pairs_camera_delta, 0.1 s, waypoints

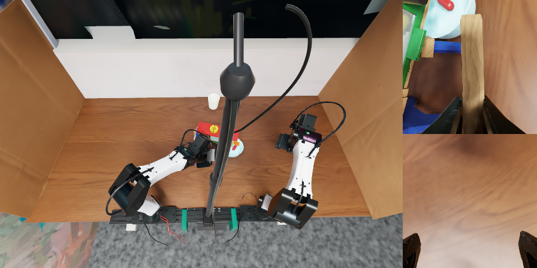R 395 60 890, 16 18 97, 91 34 -22, 77. L 43 113 970, 46 12 88, 11 98 -19, 14. Camera 995, 1 -55 -84

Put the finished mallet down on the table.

R: position x=-1 y=+1 z=+1 rotation rx=+0.3 ry=-0.2 rz=+0.1 grip=+1 | L: position x=-26 y=+30 z=+20 rotation rx=-14.8 ry=-7.4 rz=-15.7 grip=-14
